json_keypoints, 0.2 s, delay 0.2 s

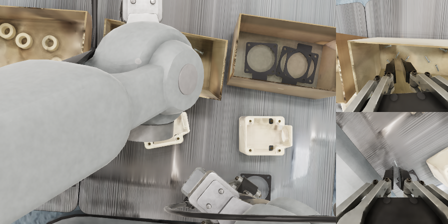R 194 -96 32, -1 0 -100, 86 -51 -1, 13. L 403 69 38, 16 14 -98, 8 -99 -13, 14. Camera 308 5 688, 2 0 -100, 11 -99 0
{"right": {"points": [195.1, -96.4, 152.3, 180.0, -87.7, 32.4, 208.7, -104.8, 32.3]}, "left": {"points": [383.2, 52.8, 155.3, 404.1, 52.5, 35.9, 401.5, 85.7, 40.1]}}

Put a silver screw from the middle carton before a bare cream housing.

{"right": {"points": [196.9, -100.2, 136.4, 181.9, -91.9, 16.5, 210.1, -108.8, 16.3]}, "left": {"points": [384.4, 53.4, 140.4, 406.4, 53.1, 21.1, 402.8, 87.3, 25.4]}}
